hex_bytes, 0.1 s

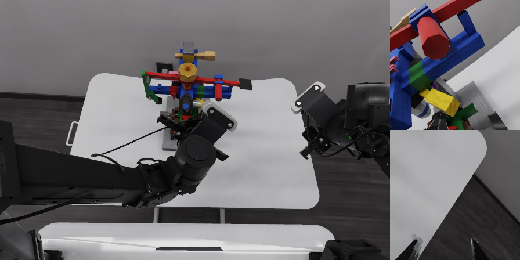R 309 510 303, 6 79 61, 72 -46 53, 42. L 27 498 314, 21 26 94, 81 49 -32, 0. Camera 700, 3 88 48, 100 -3 0

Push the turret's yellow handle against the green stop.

80080080080080080081C7E57F47E67FC7FD806FFF
